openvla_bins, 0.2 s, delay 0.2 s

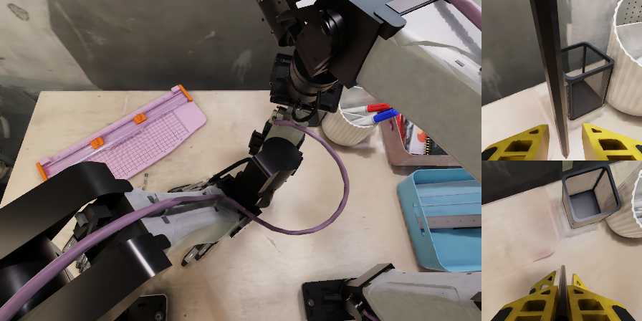R 101 -114 440, 10 -5 99, 97 24 -8, 6. L 96 -69 521, 40 -68 61, 90 42 -12, 23. Camera 571, 3 -39 -92

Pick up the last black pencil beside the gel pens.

134 126 125 131 127 128 0 110 141 123 107 122 126 66
